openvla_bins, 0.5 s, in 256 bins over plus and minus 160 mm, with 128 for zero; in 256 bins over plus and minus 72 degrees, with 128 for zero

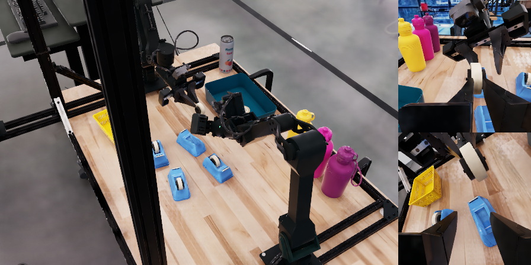R 12 -19 1236, -58 -7 81, 80 12 58, 34. L -13 -96 1267, 60 70 -38, -79 44 -44, 11. Camera 981, 0 -71 -70

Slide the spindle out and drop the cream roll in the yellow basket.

125 108 122 122 114 212 109 128 127 127 127 128 128 1
